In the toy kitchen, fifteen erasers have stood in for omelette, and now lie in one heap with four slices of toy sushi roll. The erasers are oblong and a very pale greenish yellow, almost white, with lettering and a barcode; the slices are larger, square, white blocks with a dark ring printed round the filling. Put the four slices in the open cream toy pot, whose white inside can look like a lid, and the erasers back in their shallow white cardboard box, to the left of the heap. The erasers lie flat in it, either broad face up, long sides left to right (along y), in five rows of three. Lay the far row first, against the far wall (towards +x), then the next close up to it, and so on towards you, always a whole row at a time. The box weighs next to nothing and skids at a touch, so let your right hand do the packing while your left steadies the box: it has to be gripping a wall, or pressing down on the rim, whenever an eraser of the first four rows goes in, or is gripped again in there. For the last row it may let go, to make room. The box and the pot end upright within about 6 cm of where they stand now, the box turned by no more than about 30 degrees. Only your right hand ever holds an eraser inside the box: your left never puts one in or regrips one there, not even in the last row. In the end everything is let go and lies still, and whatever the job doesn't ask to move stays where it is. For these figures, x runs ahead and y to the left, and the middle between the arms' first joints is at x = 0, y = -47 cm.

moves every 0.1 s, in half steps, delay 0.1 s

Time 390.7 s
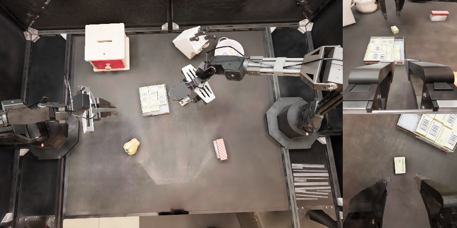C577 R517713317470594484443496582040 L454694301590542513485501599013

hold
R488510489500498500492
R479518481500496498492
R475518477498494498500
R485520481498494496500
R494522490
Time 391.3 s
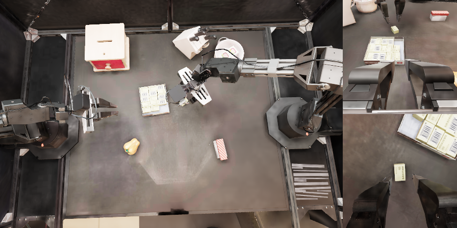C577 R514716316471594483441497581033 L454694301590542513485501599013

R498520496498500496500
R498512496
R498510496500498498500
R500512496500498496500
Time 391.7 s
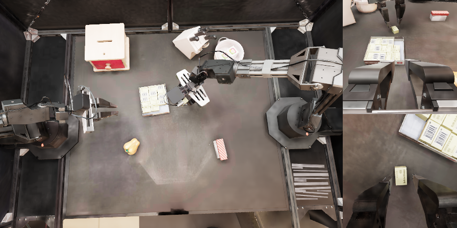C577 R514719315473595482441499581033 L454694301590542513485501599013

R500510496
R500512494
R500512494498500496500
R500508494
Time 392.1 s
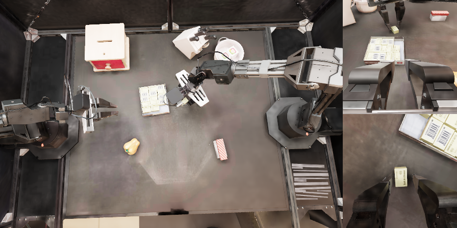C577 R514721315474595481441500581033 L454694301590542513485501599013

R500504494
R500500496
R500500496
R500500496
R500498496
R498498496
R498498496
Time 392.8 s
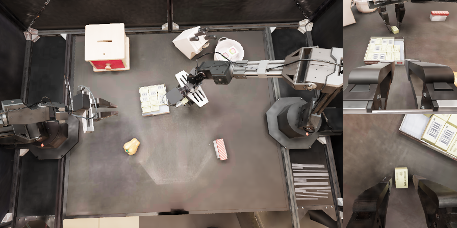C577 R514722315476595481441501581033 L454694301590542513485501599013

hold
hold
hold
hold
R502500500500500502477
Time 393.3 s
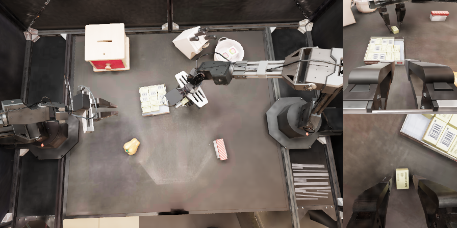C577 R513722315476595481441501581033 L454694301590542513485501599013

R500498502502500502477
R502500500500500500488
R504500498500498500492
R502500498500498500492
